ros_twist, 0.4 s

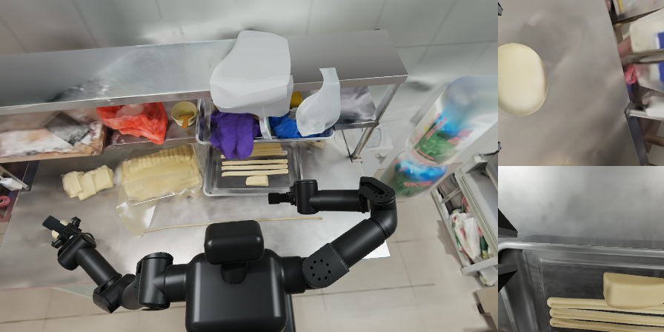R 421 -264 108, 50 -2 -87, 87 0 50, 27. L 337 797 51, 40 69 -61, 86 -51 -1, 104. Camera -159 -40 1373, 51 -2 -86, -6 -100 -1

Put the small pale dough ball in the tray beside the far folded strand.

right_twist: {linear: {x: 0.000, y: 0.000, z: 0.000}, angular: {x: 0.00, y: 0.00, z: 0.00}}
right_gripper: {position: 0.027}
left_twist: {linear: {x: 0.021, y: 0.037, z: -0.032}, angular: {x: 0.00, y: 0.00, z: 0.00}}
left_gripper: {position: 0.105}
